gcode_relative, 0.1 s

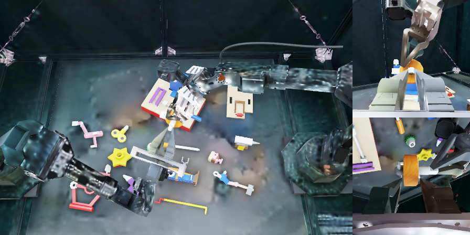R 94 -17 192, -5 60 -80, -90 33 30, 32. L 42 -12 177, 92 -35 20, -35 -93 -2, 9. Camera -313 -21 961, 45 -1 -89, -1 -100 1

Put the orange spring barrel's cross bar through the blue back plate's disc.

T1 G91 G1 X0.5 Y-1.2 Z1.8
T2 G91 G1 X0.0 Y0.0 Z0.0 A0.0 B0.0 C0.0 S0.0
